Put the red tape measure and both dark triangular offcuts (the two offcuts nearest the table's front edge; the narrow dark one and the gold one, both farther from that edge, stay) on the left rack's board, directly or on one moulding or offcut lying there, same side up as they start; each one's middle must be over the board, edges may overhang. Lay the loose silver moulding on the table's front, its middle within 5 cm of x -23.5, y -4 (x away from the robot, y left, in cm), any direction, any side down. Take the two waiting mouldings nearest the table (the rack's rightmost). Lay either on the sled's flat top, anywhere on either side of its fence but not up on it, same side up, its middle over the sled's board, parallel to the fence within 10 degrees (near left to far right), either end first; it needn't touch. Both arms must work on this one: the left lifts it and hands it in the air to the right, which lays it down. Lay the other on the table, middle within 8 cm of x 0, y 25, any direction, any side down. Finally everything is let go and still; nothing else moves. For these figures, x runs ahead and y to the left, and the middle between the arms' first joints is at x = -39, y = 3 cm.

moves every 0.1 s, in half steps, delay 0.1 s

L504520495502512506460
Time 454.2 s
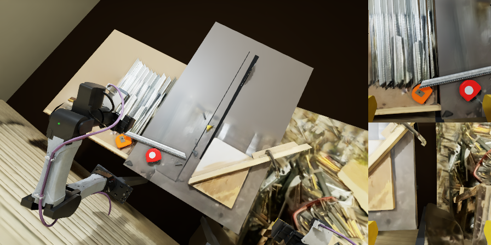C575 R590682209526588540584499446093 L445683305525588541585500448093

L510542489500524512460
L512560485504536517469
L518558484509546518490
L521552484515552519495
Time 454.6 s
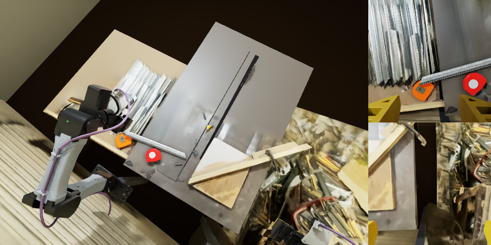C575 R590682209526588540584499446093 L445693302524591535580502440047

L520550487516554518500
L520552490516554518500
L520556490516554518500
L521556491516554518500
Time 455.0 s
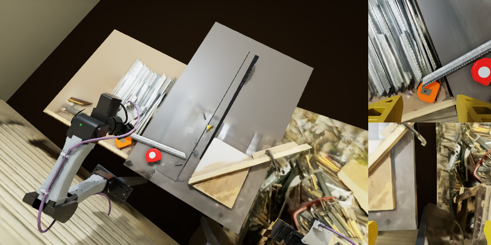C575 R590682209526588540584499446093 L447706298523593530559511420044

L522554490516554518500
L521552491515554516500
L521552491515556516500
L521554491514556515500
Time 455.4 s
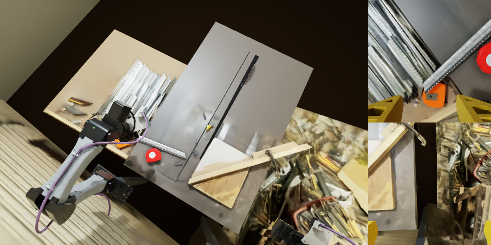C575 R590682209526588540584499446093 L449716295522594526538517409044

L521556489513556516500
L521556489513556516500
L522558490510556515500
L521560491508556516500
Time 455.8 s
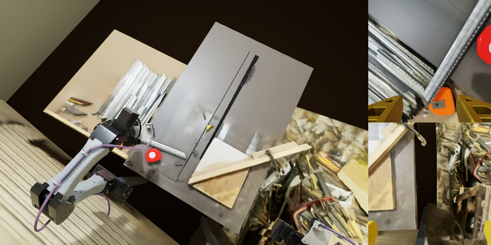C575 R590682209526588540584499446093 L451727292521595523511521403044

L521564491506554517500
L515546493504540514500
L513540494501536513500
L513536494500532512500
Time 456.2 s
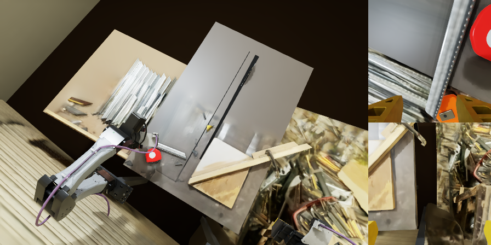C575 R590682209526588540584499446093 L452736290519596520487523403044

L512542490498530511500
L506538487495524510500
L504530488495518510500
L505526490494512509500
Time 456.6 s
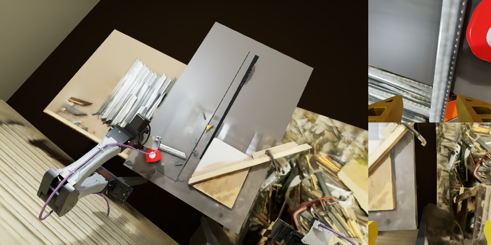C575 R590682209526588540584499446093 L454741289517597517474521406044

L503526486492510510500
L500526486489508509500
L500524486489508509500
L502522484489508509500
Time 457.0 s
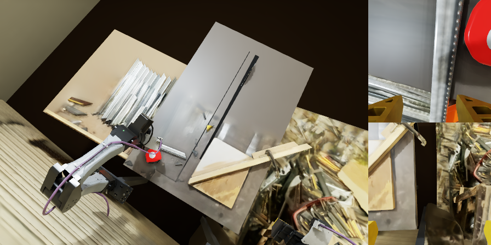C575 R590682209526588540584499446093 L454744289514598514472518406044

L503518486491506508500
L502510489494506506500
L502504492498504504500
L500500493
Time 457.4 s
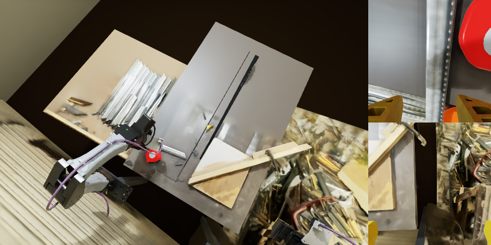C575 R590682209526588540584499446093 L454747288512599511470514406044

L500500493
L499502491
L499502491497504502500
L498502494
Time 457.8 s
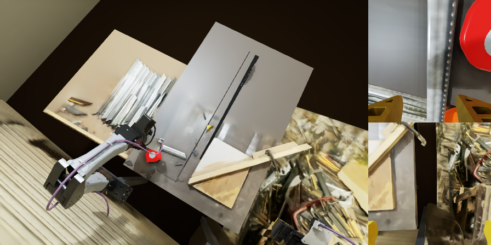C575 R590682209526588540584499446093 L455747288512599511469514406044

L497502495
L500500496
L498500497
L498500497
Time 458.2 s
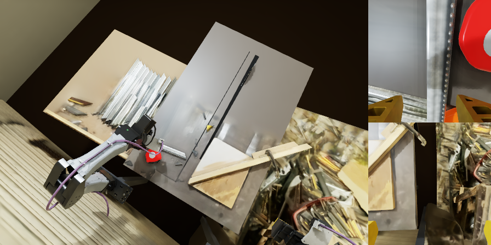C575 R590682209526588540584499446093 L455747288512599511468515406044

L498500497
L500500496
hold
hold
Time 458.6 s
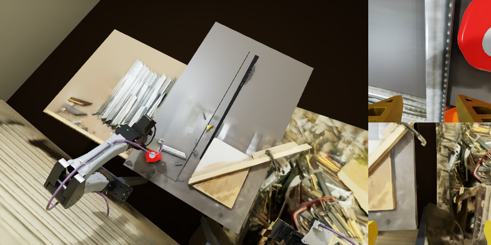C575 R590682209526588540584499446093 L454747287512599511468514406044

hold
hold
hold
hold
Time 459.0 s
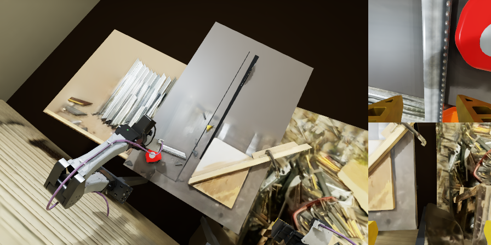C575 R590682209526588540584499446093 L454747287511599510468513406044

hold
L503504501498500501500
L502510499495500503500
L501516497493500504500
L501516497493502504500
L502514496493502504500
L503512498495502503500
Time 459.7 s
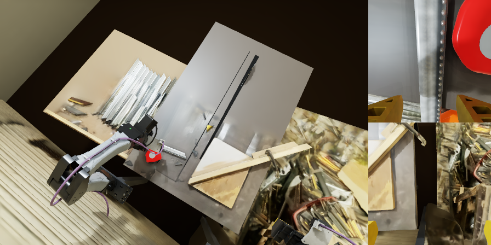C575 R590682209526588540584499446093 L454750286508599506467509406044

L503512498495502503500
L502514499495500503500
L503514501493500504500
L503516501493500504500
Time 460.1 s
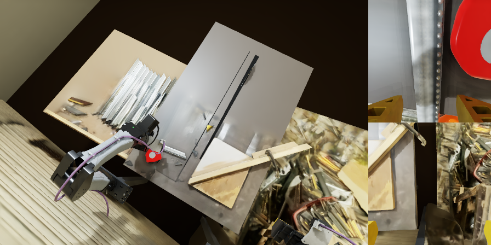C575 R590682209526588540584499446093 L453752286505600503467505406044

L503516501493500504500
L501514497493500504500
L502514499495500503500
L502514499495500503500
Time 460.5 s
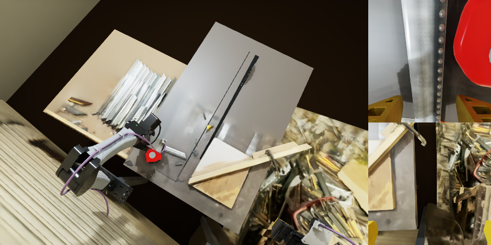C575 R590682209526588540584499446093 L453755286502600500466500406044

L500516500493500504500
L500518500493500504500
L502518499493500504500
L498522497492500505500
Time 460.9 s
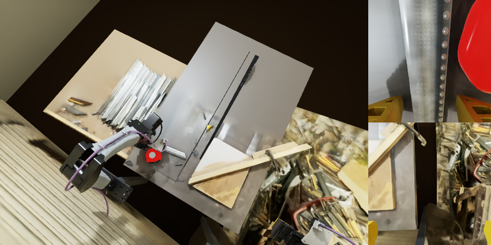C575 R590682209526588540584499446093 L454756286500600497466497406044

L500500500500500500500
L500500500500500500500
hold
hold
